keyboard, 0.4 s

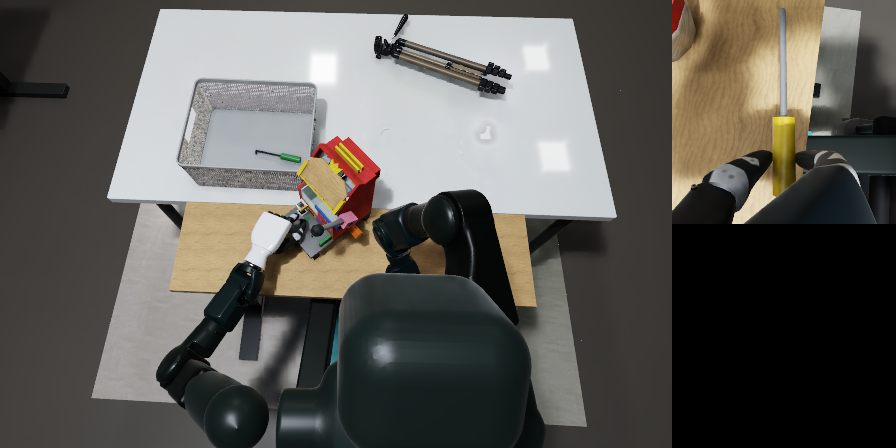R 187 1074 283, 43 90 5, 10 1 -100, 17, tips -31 63 213, -23 97 206, -28 67 143, -46 80 131, -69 90 130. L -95 1061 455, 74 42 53, -17 -64 75, 0, tips 11 84 215, 3 107 212, 16 73 152, 34 84 140, 58 94 142. Camera 1137, -1 92 39, 100 1 0

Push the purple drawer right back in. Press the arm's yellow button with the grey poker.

R> a7 r24 s8 k3 e15 j5 x17
